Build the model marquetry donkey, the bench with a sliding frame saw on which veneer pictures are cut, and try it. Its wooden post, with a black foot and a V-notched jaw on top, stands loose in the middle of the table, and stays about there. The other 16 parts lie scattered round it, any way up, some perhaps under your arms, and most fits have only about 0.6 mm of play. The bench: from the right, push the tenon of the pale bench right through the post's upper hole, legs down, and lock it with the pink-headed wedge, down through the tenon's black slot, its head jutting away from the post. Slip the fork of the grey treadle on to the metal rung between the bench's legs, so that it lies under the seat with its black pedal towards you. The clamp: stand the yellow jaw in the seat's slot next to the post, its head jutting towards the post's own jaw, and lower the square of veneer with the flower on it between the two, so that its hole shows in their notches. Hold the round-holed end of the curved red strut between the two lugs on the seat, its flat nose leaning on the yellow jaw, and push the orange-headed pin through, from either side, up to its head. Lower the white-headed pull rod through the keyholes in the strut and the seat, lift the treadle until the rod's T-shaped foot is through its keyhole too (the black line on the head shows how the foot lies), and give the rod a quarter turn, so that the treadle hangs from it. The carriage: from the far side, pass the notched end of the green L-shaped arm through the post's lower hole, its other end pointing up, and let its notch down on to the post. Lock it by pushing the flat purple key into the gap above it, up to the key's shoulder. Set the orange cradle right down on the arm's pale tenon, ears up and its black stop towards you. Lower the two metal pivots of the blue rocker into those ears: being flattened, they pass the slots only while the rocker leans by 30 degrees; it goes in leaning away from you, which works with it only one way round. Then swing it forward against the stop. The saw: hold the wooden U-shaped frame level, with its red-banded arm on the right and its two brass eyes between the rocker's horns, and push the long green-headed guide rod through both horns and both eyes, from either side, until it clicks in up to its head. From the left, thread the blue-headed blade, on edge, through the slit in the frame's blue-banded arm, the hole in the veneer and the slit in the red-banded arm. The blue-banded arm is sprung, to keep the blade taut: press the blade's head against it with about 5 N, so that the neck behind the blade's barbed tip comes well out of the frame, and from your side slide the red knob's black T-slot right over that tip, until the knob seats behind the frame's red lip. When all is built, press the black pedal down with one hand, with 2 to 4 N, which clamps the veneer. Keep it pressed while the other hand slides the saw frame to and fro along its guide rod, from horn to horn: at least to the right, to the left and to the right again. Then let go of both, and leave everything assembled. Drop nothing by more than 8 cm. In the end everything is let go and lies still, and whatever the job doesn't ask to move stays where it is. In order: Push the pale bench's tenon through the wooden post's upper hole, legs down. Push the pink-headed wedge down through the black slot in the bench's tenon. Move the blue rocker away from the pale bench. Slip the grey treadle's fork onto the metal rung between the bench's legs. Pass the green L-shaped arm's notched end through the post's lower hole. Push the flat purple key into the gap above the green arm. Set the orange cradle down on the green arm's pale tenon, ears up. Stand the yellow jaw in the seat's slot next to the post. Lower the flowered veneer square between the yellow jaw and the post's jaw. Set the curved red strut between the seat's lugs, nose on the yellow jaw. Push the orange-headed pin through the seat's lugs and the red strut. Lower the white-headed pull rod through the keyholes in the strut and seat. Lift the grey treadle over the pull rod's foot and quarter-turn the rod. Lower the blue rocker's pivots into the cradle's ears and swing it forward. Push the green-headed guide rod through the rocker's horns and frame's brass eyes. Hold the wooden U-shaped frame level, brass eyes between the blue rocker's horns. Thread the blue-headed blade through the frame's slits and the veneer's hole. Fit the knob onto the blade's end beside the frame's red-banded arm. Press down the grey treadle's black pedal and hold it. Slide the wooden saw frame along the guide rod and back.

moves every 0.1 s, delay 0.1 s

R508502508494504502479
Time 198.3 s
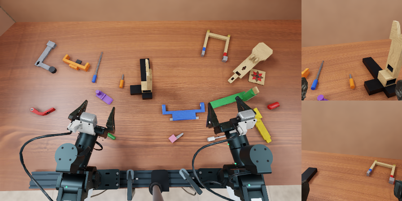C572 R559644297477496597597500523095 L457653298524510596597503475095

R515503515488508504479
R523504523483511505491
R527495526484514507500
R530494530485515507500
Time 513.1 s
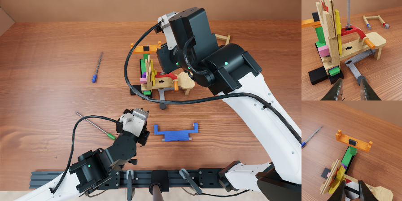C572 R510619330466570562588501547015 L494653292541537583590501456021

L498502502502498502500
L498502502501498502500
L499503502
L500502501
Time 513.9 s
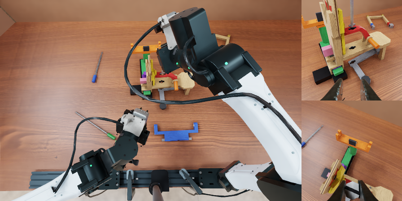C572 R510619330466570562588501547015 L494653293538537585591504458021

R501500500
R501500500501501500490
R501500500
R501500499
R501500499
hold
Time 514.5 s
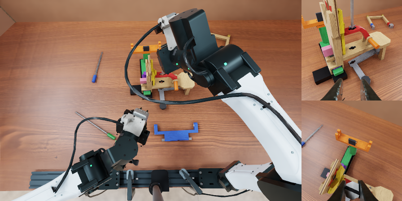C572 R510620330466570563588501547015 L494653293538537585591504458021

R501501500
hold
R501501500
R501500500
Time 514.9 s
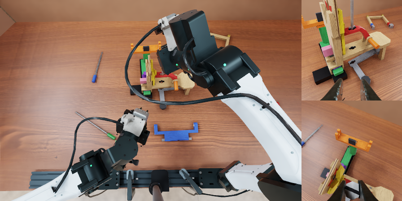C572 R510621330466570563588501547015 L494653293538537585591504458021

R501501499
R501501499
hold
R501501500
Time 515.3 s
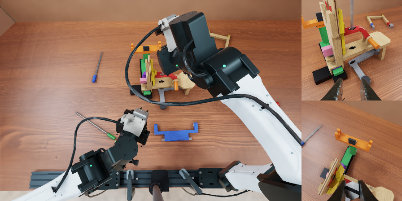C572 R510621330466570563588501547015 L494653293538537585591504458021

R501502500
R501502500
R501502500
R501502500
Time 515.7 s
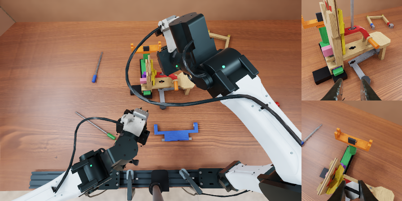C572 R510622330466570563588501547015 L494653293538537585591504458021

R501501500
R501500499
R501500499
hold
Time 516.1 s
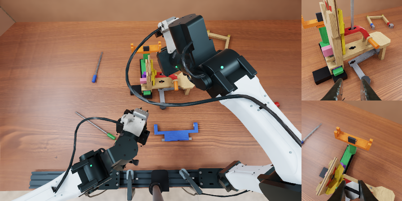C572 R510623330466570563588501547015 L494653293538537585591504458021

hold
hold
hold
R500501500
R500503500
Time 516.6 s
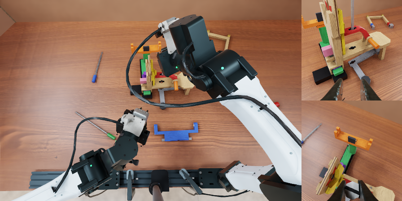C572 R510623329466570563588501547015 L494653293538537585591504458021

R500505500
R500506500
R500511500
R500516500
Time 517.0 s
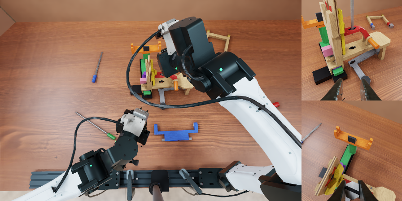C572 R510625330466569563588501547015 L494653293538537585591504458021

R500519500
R500521499
R500520499
R500518499
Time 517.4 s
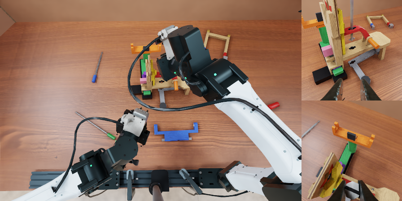C572 R511632330466569563589501547015 L494653293538537585591504458021

R500513499
R500507499
R500503499
R499501500
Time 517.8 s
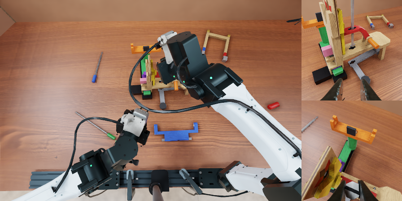C572 R511636330466570563589501547015 L494653293538537585590504458021

R499502500
R499503500
R500504499
R500504499
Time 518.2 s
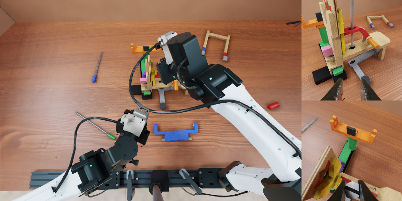C572 R511637330466570563589501547015 L494653293538537585590504458021

R499503499
R499502500
R499502500
R499503500
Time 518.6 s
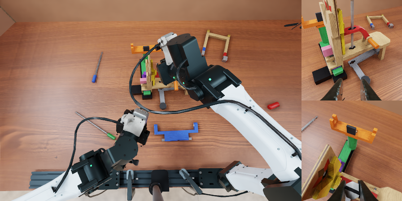C572 R511637330466570563589501547015 L494653293538537585590504458021

R500504500
R500504500
R500504499
R499503499
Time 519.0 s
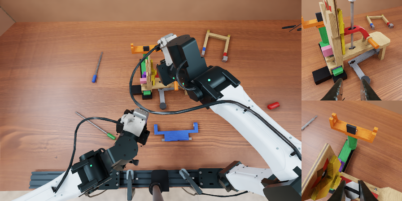C572 R511639330466570563589501547015 L494653293538537585590503458021

R499503500
R499502500
R499503500
R499502500
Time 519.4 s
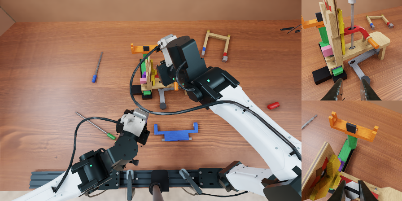C572 R511640330466570563589501547015 L494653293538537585590503458021

hold
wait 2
R499503500
R500505500
R500506500
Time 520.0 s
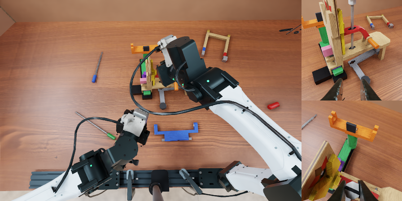C572 R511641330466570563589501546015 L494653293538537585590503458021

R500506500
R500506500
R500506500
R500510500
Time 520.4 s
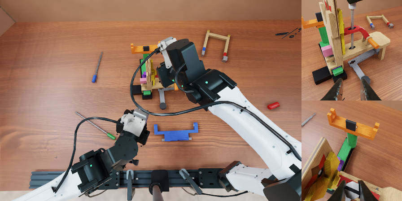C572 R511643330466570563589501546015 L494653293538537585590503458021

R500514500
R500517500
R500518500
R500513500
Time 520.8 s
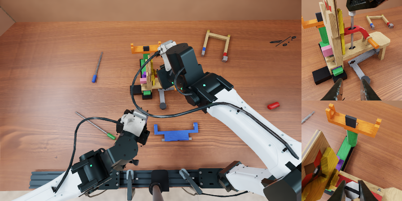C572 R511646330466569564589501546015 L494653293538537585590503458021

R500512501
R500513501
R499514501
R499512501
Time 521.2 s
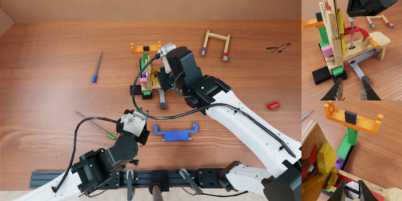C572 R511650330466569564589501546015 L494653293538537585590503458021

R499512501
R499514501
R499516501
R500516501
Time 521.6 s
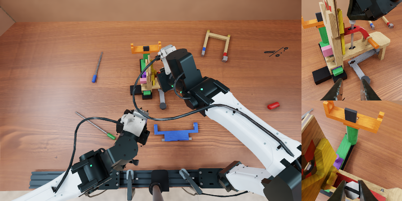C572 R511651329465568564589501546015 L494653293538537585590503458021

R500514501
R499512501
R499511501
R499511501
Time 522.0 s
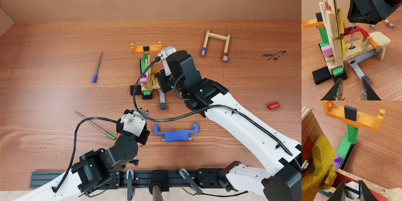C572 R511652329465568565589501546015 L494653293538537585590503458021

R499510501
R499510501
R500509501
R500505501
hold
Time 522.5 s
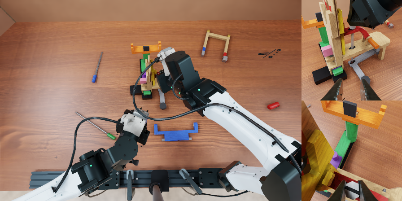C572 R511655330467569564589501546015 L494653293538537585590503458021

hold
hold
hold
L505506498493499504535
L509513496487498508535
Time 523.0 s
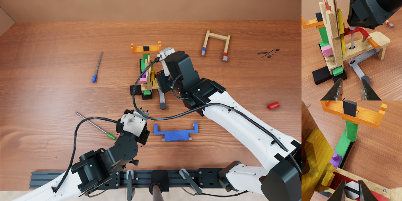C572 R511655330467570564589501546015 L494654292538539584590505457039

L511514494483496508516
L509515494482493508500
L504512494483489507500
L500511495485487507500
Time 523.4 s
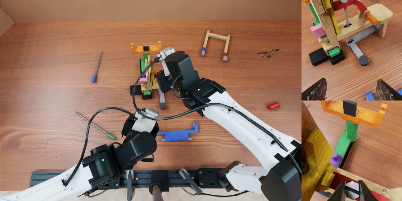C572 R511655330467570564589501546015 L497661289529560574589511457055

L490512498487483507500
L481512502489480507500
L472512505491477505500
L465511507493474504500
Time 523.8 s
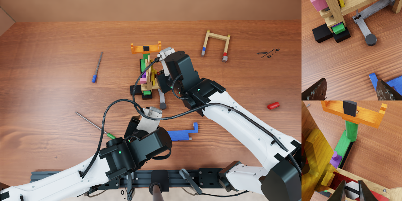C572 R511655330467570564589501546015 L494666286511576565593516466055

L459510507495473504500
L458510506496473505500
L463511505497476510500
L468514505498479515500
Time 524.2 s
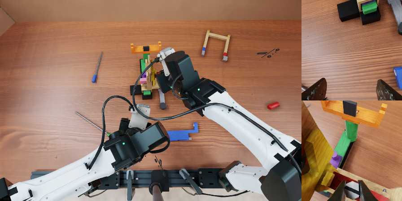C572 R511655330467570564589501546015 L481672286487582555597523489055

L474515505499484519500
L475514506500487521500
L478513506501491522500
L479512506501493523500
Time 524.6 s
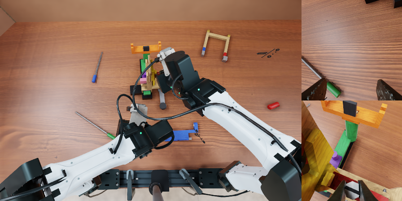C572 R511655330467570564589501546015 L475679285463580547590543497055

L492514509504493516500
L506515513508494507500
L518510518513493496500
L526506520517494490500
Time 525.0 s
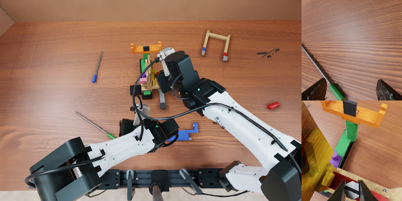C572 R511655330467570564589501546015 L476685288452575545585552503055

L530502521519493487500
L529502520519493486500
L528502519519492486500
L528501518518492486500
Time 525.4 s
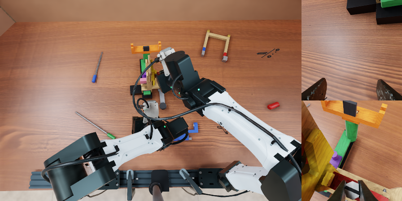C572 R511655330467570564589501546015 L489687294465575556593532516055

L528500517518492486500
L528499516517492485500
L515498511513493491500
L512497509512493492500
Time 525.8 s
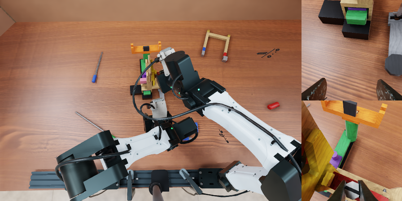C572 R511655330467570564589501546015 L501689299475572565596511525055

L513497510512493492500
L515497510512494492500
L508498508509495495500
L504498507509494497500
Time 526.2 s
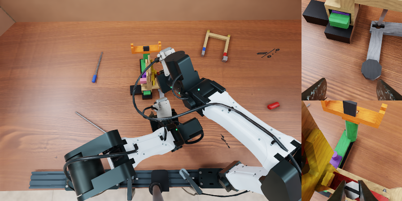C572 R511655330467570564589501546015 L507688301480569570596498529055

L504498507510492498500
L505498507511492498500
L503497506510492498500
L500497506510492499500
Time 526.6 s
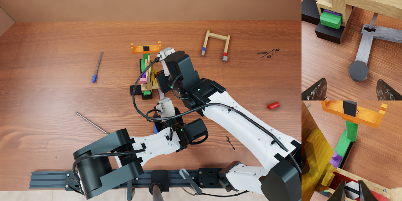C572 R511655330467570564589501546015 L511689302480565573594491534055

L498497505508494500500
L497497505512490503500
L497496506516486505500
L498496506515488503500
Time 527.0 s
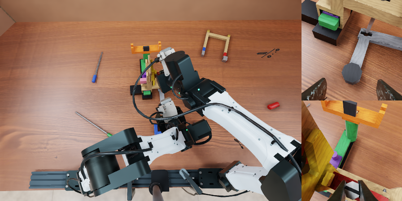C572 R511655330467570564589501546015 L513688303473560575591490541055

L496495506513492500500
L494493505509496500500
L494495504507498502500
L494496503505498503500
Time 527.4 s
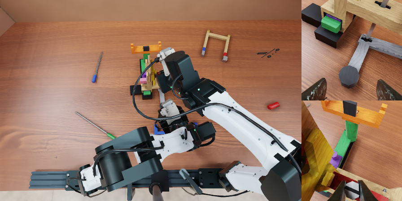C572 R511655330467570564589501546015 L513688304470555578588485545055

L493497502504499504500
L495499502503499503500
L496500501
L497501501
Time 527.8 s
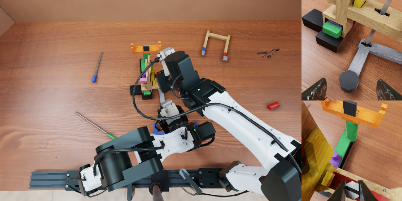C572 R511655330467570564589501546015 L512687305468552579588484545055

L498501500
hold
hold
hold
